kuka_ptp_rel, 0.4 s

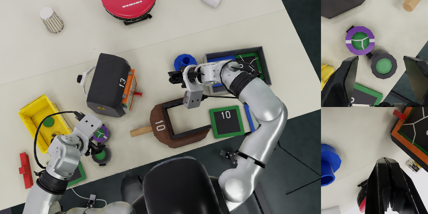R joints -97 -64 99 18 -31 -41 9, 348 -95 127, 31 51 -80, -4 85 52, 0. L joints -42 75 -21 -30 -41 82 -50, 232 177 115, 12 -35 -93, -80 -59 12, 56. Camera 81 20 955, 23 -7 -97, -28 -96 0

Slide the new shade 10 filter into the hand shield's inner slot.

R: PTP_REL {A1 1.58, A2 -3.86, A3 1.09, A4 2.94, A5 5.69, A6 -3.24, A7 0.52}
L: PTP_REL {A1 -10.90, A2 -9.71, A3 -7.89, A4 -3.17, A5 -1.77, A6 7.09, A7 3.80}
L: GRIP(56.4)
